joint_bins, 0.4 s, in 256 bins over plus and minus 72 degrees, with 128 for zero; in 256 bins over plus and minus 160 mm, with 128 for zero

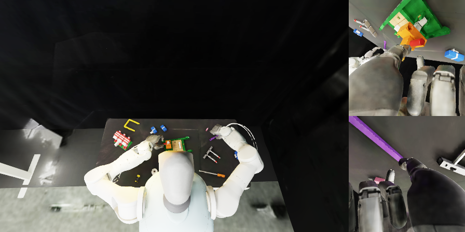R joints 97 -44 -46 61 -108 -11 17, 548 -351 49, 9 -15 -98, -89 -46 -1, 20, tips -35 -82 200, -32 -107 200, -18 -76 102, 2 -77 94, 20 -85 82. L joints 55 -55 15 108 -92 2 -31, 455 86 126, 9 -49 -87, 99 17 0, 21, tips -44 85 194, -43 113 194, -20 77 100, 0 79 94, 18 86 83. Camera -91 25 1366, 54 -2 -84, -2 -100 1

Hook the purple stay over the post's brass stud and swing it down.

119 133 129 118 130 123 129 48 128 127 128 128 128 128 128 128 128 128 128 128 128 128 128 128 128 128 128 128 128 128 62 128 128 128 128 128 128 128 128 128 128 128 128 128 128 128
